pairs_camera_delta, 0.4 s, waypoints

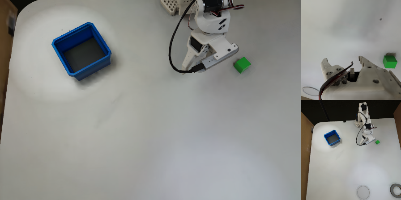R 115 -84 608, 7 57 82, 85 -47 25, 58. Camera 610, -3 -33 -94

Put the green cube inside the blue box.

position x=+91 y=-48 z=+27 rotation rx=+6.5 ry=+2.0 rz=-4.5 grip=-14
